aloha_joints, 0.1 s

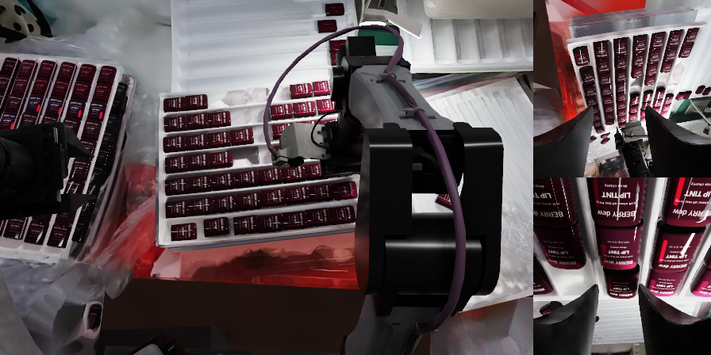R joints 1 111 73 -52 -1 -97, 347 -158 121, -1 1 -100, 99 14 -1, 37. L joints 34 78 80 -78 6 -64, 236 231 314, 26 5 -96, 96 12 27, 49. Camera 42 -24 800, 37 5 -93, 3 -100 -4
[0.598, 1.358, 1.400, -1.359, 0.102, -1.119, 0.56, 0.020, 1.943, 1.273, -0.915, -0.010, -1.697, 0.42]

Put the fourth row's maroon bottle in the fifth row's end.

[0.598, 1.358, 1.400, -1.359, 0.102, -1.119, 0.56, 0.023, 1.938, 1.269, -0.912, -0.011, -1.694, 0.42]
